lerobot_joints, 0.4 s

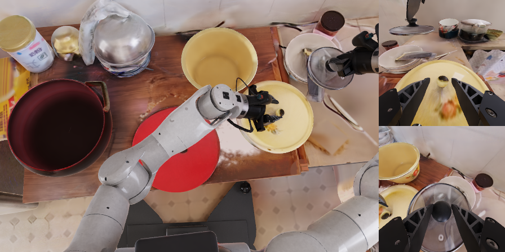R joints -19 -24 38 -47 17 34 73, 523 -520 208, 48 29 -83, 51 -86 -1, 40. L joints 34 -102 -24 -53 -25 27 -37, 418 -338 121, 0 -85 -52, -100 -1 1, 47. Camera 113 -24 1032, 29 -3 -96, -10 -99 0
{"right_j1.pos": -19.3, "right_j2.pos": -24.4, "right_j3.pos": 37.5, "right_j4.pos": -47.2, "right_j5.pos": 17.4, "right_j6.pos": 34.3, "right_j7.pos": 73.3, "right_grip.pos": 48, "left_j1.pos": 34.3, "left_j2.pos": -101.6, "left_j3.pos": -23.6, "left_j4.pos": -52.7, "left_j5.pos": -25.5, "left_j6.pos": 26.6, "left_j7.pos": -37.2, "left_grip.pos": 57}

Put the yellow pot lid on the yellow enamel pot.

{"right_j1.pos": -19.3, "right_j2.pos": -24.4, "right_j3.pos": 37.5, "right_j4.pos": -47.2, "right_j5.pos": 17.4, "right_j6.pos": 34.3, "right_j7.pos": 73.3, "right_grip.pos": 0, "left_j1.pos": 34.3, "left_j2.pos": -105.4, "left_j3.pos": -22.8, "left_j4.pos": -46.3, "left_j5.pos": -24.9, "left_j6.pos": 23.1, "left_j7.pos": -37.1, "left_grip.pos": 5}
